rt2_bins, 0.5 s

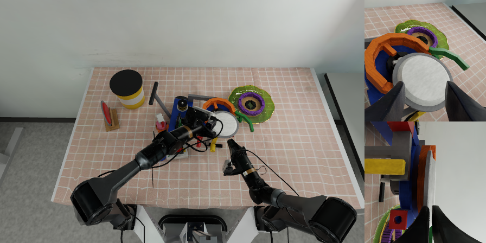R 272 -149 169, 93 35 -9, 8 4 100, 3. L 317 -49 270, 58 -65 -50, -58 -75 31, 40. Camera -42 36 947, 47 2 -88, 1 -100 -2

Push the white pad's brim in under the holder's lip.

0 128 128 128 128 128 128 246 151 129 117 160 118 118 154
